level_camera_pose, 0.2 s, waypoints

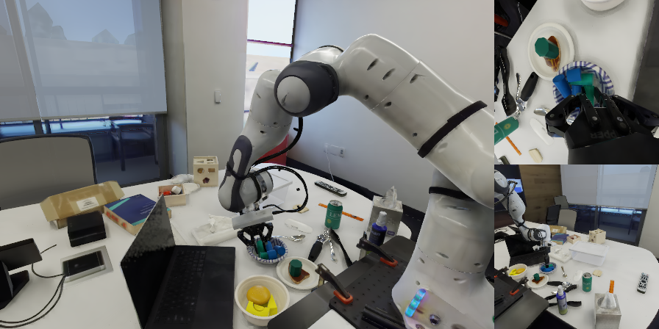R 77 623 798, 31 94 -13, -95 31 -5, 28. Camera 656, 1 35 94, 100 -4 0
R519656449531594487405531495028

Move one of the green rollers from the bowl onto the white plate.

R517642450531594489405531495000
